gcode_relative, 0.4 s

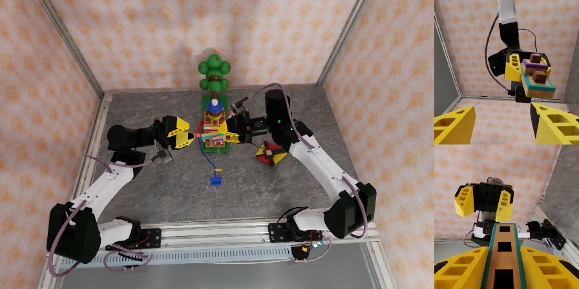R 236 -34 347, -8 99 -14, 16 -12 -98, 31. L 226 69 374, -2 -99 16, 4 -16 -99, 53. Camera -175 4 956, 52 -3 -85, -5 -100 0

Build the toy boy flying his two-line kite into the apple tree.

T1 G91 G1 X0.4 Y0.2 Z0.2 A0.1 B-0.1 C-0.3 S0.0
T2 G91 G1 X8.1 Y-1.8 Z-17.0 A1.3 B-2.6 C-2.1 S53.3
